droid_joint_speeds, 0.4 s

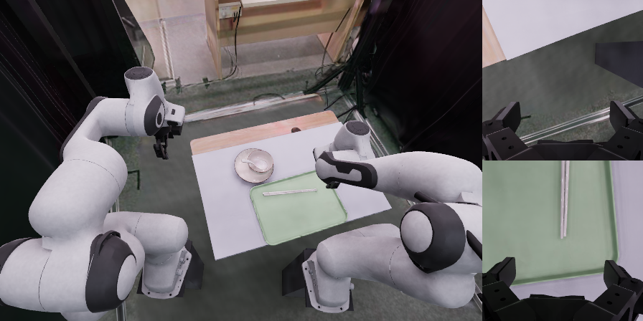R joints 19 -24 -20 -167 -13 144 -134, 329 -298 162, -1 0 -100, 98 17 -1, 85. L joints 0 -41 1 -154 -1 111 45, 319 312 318, -4 -2 -100, -100 -2 4, 85. Camera -183 33 1122, 50 2 -86, 7 -100 2

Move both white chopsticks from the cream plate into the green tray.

[0.00, -0.01, -0.01, -0.01, -0.01, 0.00, 0.01, 0.00, 0.00, 0.00, 0.00, 0.00, 0.00, 0.00, 0.00, 0.00]
